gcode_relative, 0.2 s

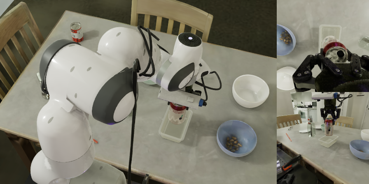R 447 -170 163, 0 0 -100, 0 100 0, 66. Camera -290 -264 1227, 56 19 -80, 32 -95 0

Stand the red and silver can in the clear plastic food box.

G91 G1 X0.1 Y0.0 Z-14.3 A0.0 B0.0 C0.0 S25.4
